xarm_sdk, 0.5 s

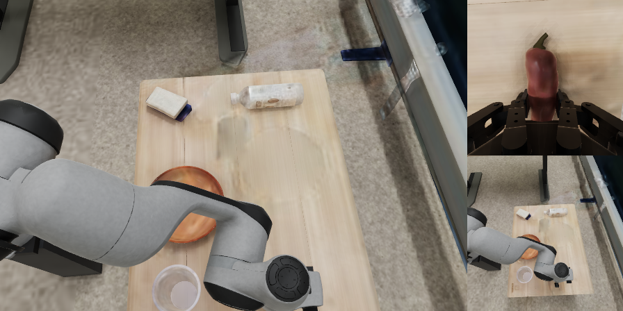R 642 -238 19, 0 0 -100, -7 -100 0, 31. Camera 558 -309 931, 3 45 -89, 100 -8 -1
arm.set_servo_cartesian([641.7, -238.3, 18.9, -180.0, 0.1, -4.0])
arm.set_gripper_position(307)

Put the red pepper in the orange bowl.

arm.set_servo_cartesian([640.9, -237.3, 66.3, -180.0, 0.1, -4.4])
arm.set_gripper_position(3)
